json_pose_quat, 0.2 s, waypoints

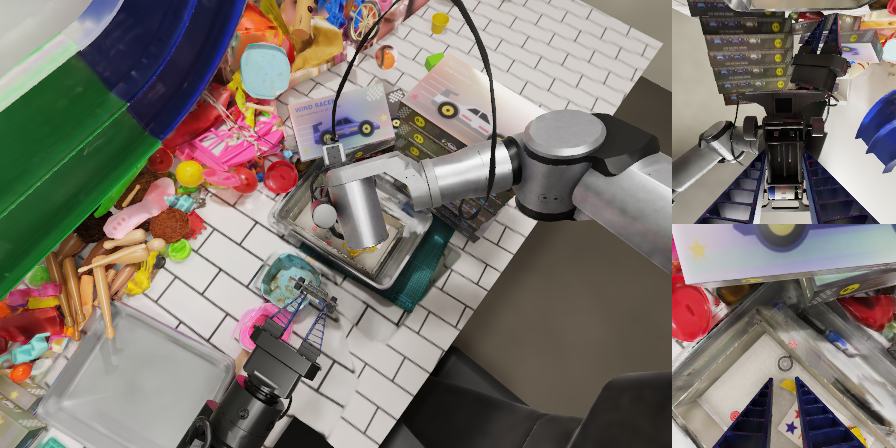R 519 -214 71, 43 -32 -85, -59 -80 0, 24. L 378 6 212, 17 -98 0, 98 17 1, 36. Camera 310 38 771, 22 -26 -94, -76 -66 1
{"right": {"position": [0.519, -0.214, 0.071], "rotation": [0.086, 0.913, -0.301, 0.263], "gripper": 0.024}, "left": {"position": [0.378, 0.006, 0.212], "rotation": [0.543, 0.456, 0.541, -0.453], "gripper": 0.036}}

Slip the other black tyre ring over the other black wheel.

{"right": {"position": [0.520, -0.215, 0.065], "rotation": [0.089, 0.909, -0.312, 0.262], "gripper": 0.023}, "left": {"position": [0.378, 0.007, 0.212], "rotation": [0.543, 0.456, 0.541, -0.452], "gripper": 0.000}}
